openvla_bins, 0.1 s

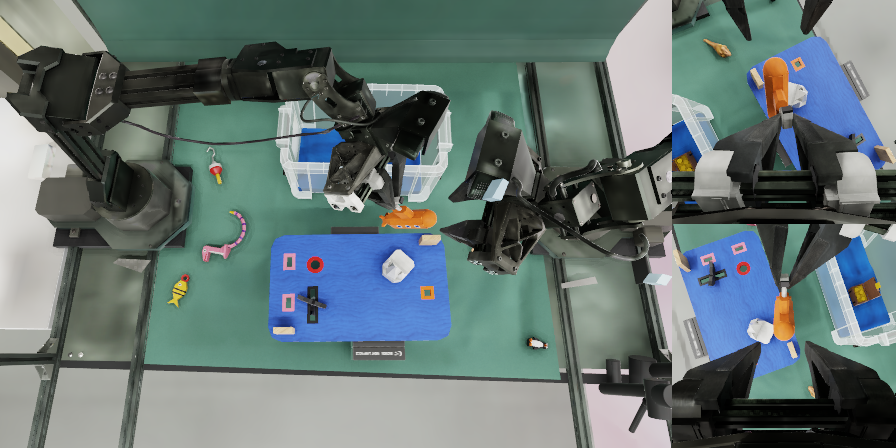R 154 -13 552, -54 7 84, 33 -90 29, 43. L 80 -35 581, 48 62 62, -47 78 -41, 8. Camera 873, -1 -30 -95

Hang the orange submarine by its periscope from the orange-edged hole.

126 129 132 127 127 128 146 128 128 128 128 128 128 0
